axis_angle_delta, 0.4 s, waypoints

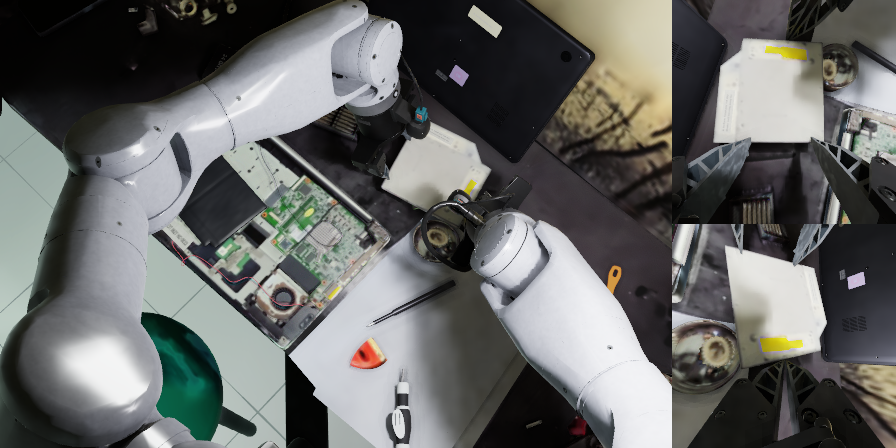R 511 119 47, 42 42 -81, 89 1 46, 0. L 488 259 48, 8 -30 -95, -97 -26 0, 68. Camera 92 7 1102, 24 22 -95, 68 -74 0

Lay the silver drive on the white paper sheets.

right position: -4.4 -1.8 1.2; rotation: 0.18 0.68 -0.71 5.3
left position: -2.4 -5.1 1.0; rotation: -0.31 -0.07 -0.95 7.0; gripper: 6.8
